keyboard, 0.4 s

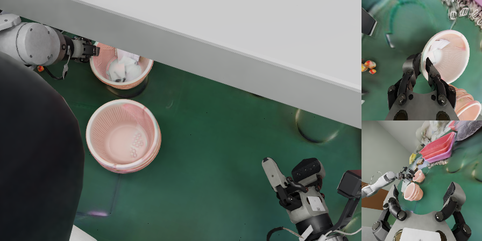R 185 693 177, -29 7 95, 71 69 16, 121. L -212 864 487, 36 84 41, 93 -30 -20, 10. Camera 949, 0 94 33, 100 0 0

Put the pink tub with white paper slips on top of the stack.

L> r12 s1 x10
